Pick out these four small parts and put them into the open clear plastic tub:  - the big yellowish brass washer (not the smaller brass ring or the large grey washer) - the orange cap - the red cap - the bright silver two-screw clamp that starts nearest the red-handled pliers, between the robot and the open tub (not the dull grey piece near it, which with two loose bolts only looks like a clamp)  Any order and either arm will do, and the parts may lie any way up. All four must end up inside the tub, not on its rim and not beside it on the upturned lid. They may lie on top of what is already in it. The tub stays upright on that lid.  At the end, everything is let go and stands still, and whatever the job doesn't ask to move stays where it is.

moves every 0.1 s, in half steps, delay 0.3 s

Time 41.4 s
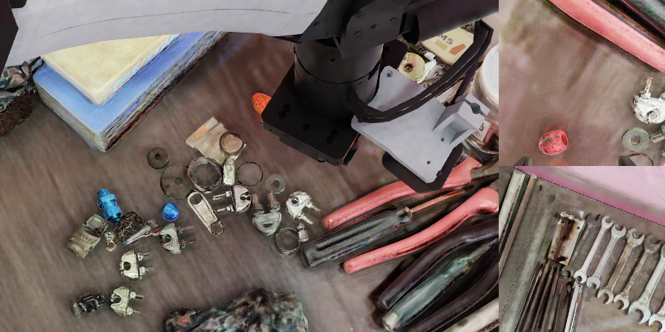C568 R572627274529589535578500437098 L518691335500600501446501416035

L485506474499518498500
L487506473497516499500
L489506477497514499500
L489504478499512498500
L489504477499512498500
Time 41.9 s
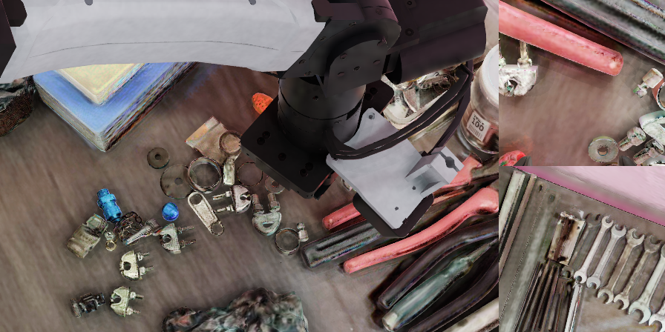C568 R572627274529589535578500437098 L516695332499600500437500422035

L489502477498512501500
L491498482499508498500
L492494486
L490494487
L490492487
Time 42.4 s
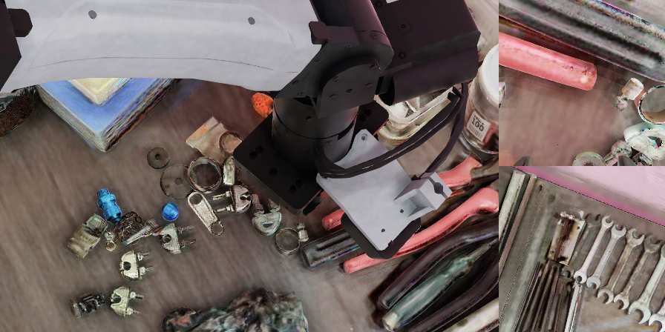C568 R572627274529589535578500437098 L516697330499600500433499426035

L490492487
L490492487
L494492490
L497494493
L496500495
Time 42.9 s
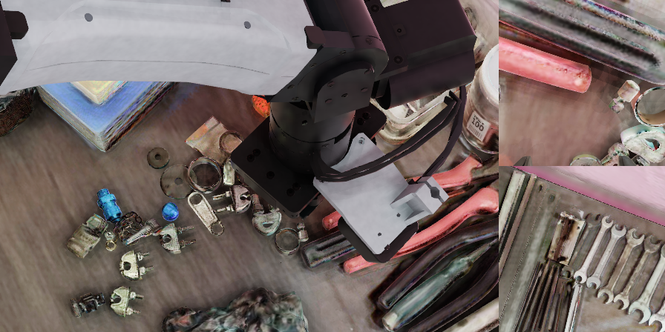C568 R572627274529589535578500437098 L515697329499600500432500426035

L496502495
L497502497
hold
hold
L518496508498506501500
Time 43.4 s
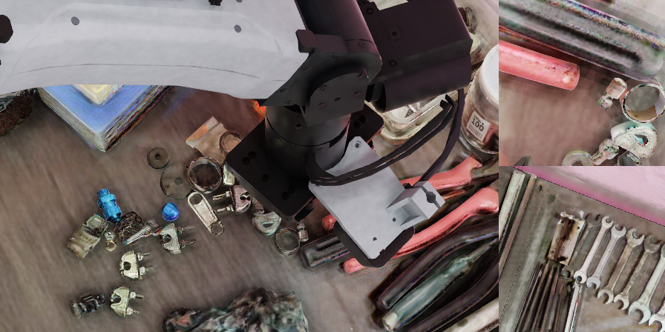C568 R572627274529589535578500437098 L515696328500600501432500427035

L533492517498510501500
L543492522498512501500
L541506522499512503500
L526520518497510508500
L518524514497508510500
L519522516497506508500
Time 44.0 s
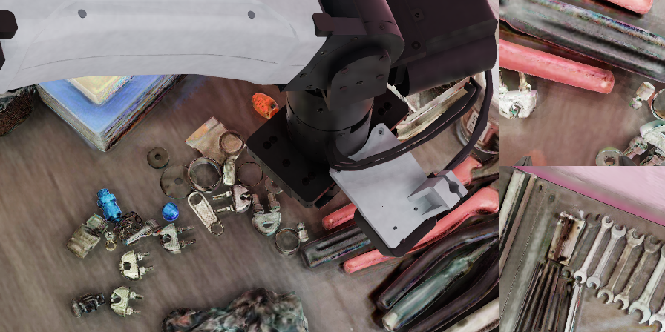C568 R572627274529589535578500437098 L521692330503600501428503431035

L517520517498506505500
L516518518498504505500
L515520516498504505500
L516520518498504505500
L512520515
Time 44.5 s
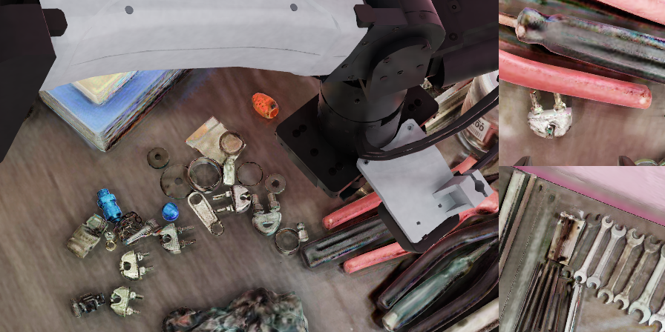C568 R572627274529589535578500437098 L525693332501600501424501435035

L507520512
L502520510
L502520510
L502520510
L502520510
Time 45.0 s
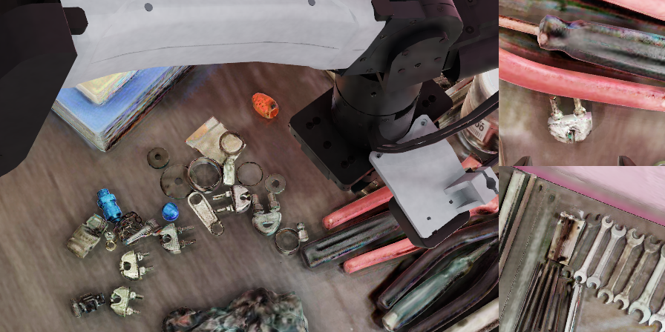C568 R572627274529589535578500437098 L527694333501600501422501437035

L501516508
L500510504
hold
hold
hold
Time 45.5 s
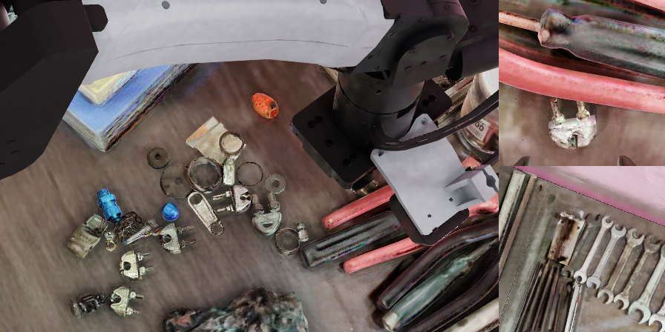C568 R572627274529589535578500437098 L526696334499600500423499436035

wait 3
L500510500
L498518501500498500500
L499530503
L498538501500496500500
L494538500
L493536498
L496530500
L496526500
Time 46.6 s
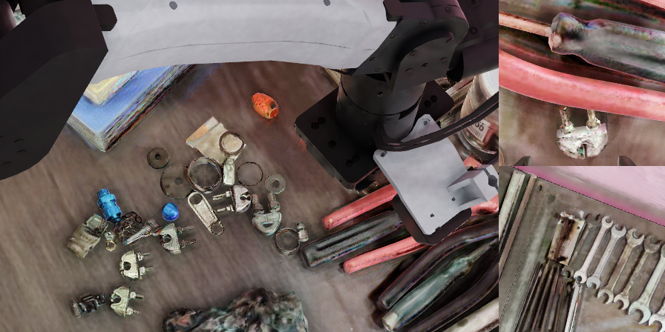C568 R572627274529589535578500437098 L527698335500600500423500436035

L493528498
L493530498
L493528498
L493526498
L492520497
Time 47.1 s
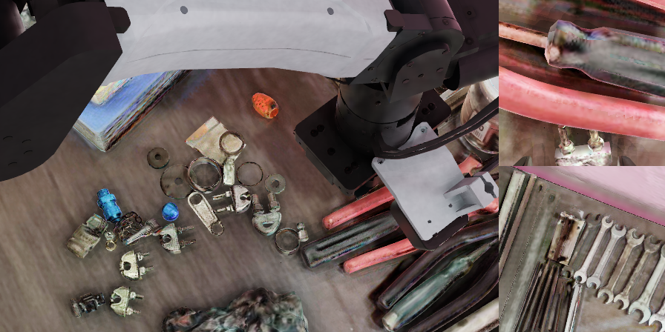C568 R572627274529589535578500437098 L527702335500600500423500436035

L490518497
L490516497
L490516497
L490514497499496503495
L490514497499496503495
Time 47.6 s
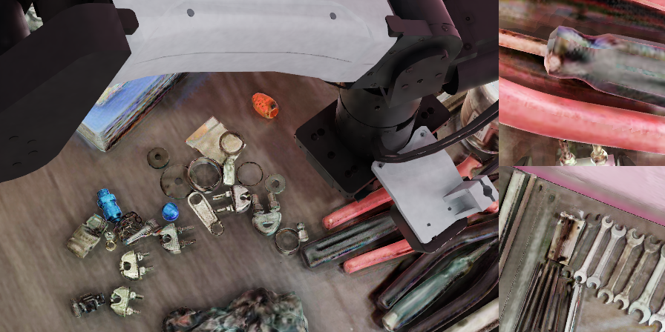C568 R572627274529589535578500437098 L528703335500600500423500436035

L492512497499496503490
L495510498499498503490
L496510500501498502490
L496508500501500502490
L496508500501500502495
